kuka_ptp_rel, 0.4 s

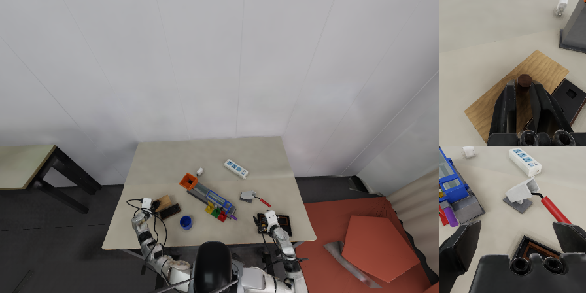R joints 9 -63 -22 -25 61 41 18, 290 -222 132, 79 38 -47, 43 -90 -1, 81. L joints -35 58 10 55 -18 18 -55, 366 373 84, 83 -22 -51, -25 -97 2, 14. Camera -47 -39 1093, 65 4 -76, 3 -100 -3

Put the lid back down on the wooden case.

R: GRIP(80.4)
L: PTP_REL {A1 19.93, A2 -2.60, A3 7.96, A4 -36.59, A5 -9.09, A6 18.23, A7 12.35}
L: GRIP(0.0)
